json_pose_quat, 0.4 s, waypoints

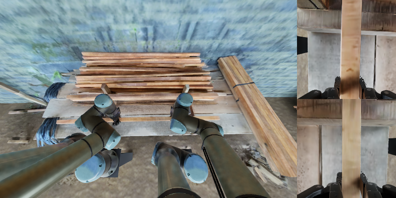R 293 -210 110, -1 0 -100, -100 -3 1, 29. L 282 203 110, 0 0 -100, 100 3 0, 30. Camera 66 -27 826, 49 0 -87, 0 -100 0
{"right": {"position": [0.293, -0.210, 0.110], "rotation": [0.003, 0.718, -0.696, -0.001], "gripper": 0.029}, "left": {"position": [0.282, 0.203, 0.110], "rotation": [0.003, -0.696, -0.718, 0.000], "gripper": 0.030}}

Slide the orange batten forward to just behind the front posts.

{"right": {"position": [0.288, -0.210, 0.102], "rotation": [0.004, 0.718, -0.696, -0.002], "gripper": 0.000}, "left": {"position": [0.279, 0.202, 0.104], "rotation": [0.002, -0.697, -0.717, 0.000], "gripper": 0.000}}
